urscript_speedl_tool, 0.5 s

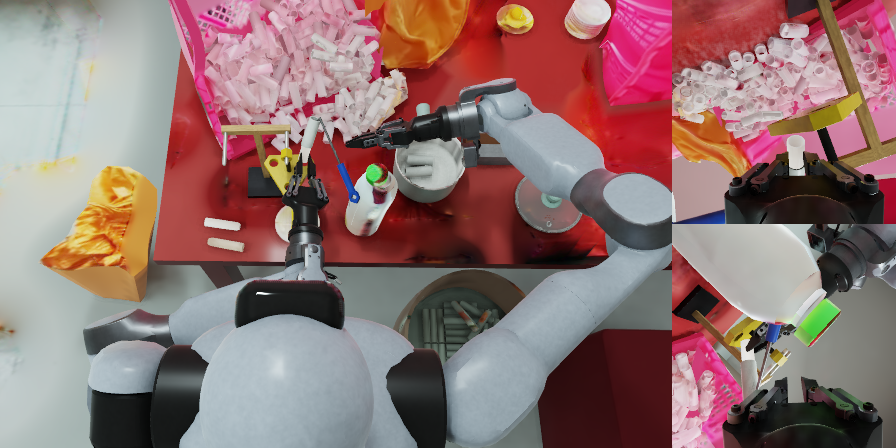R 42 945 528, -97 19 -14, -5 -72 -69, 16. L -51 1026 543, -3 8 100, -95 -32 -1, 16. Camera 1208, 1 93 36, 100 -1 0

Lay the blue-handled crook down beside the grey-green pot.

speedl(in_tool([0.028, -0.056, -0.020, -0.08, -0.25, 0.57]), a=5) # right
rq_move(190) # right
speedl(in_tool([0.000, 0.000, 0.000, 0.00, 0.00, 0.00]), a=5) # left
rq_move(255) # left
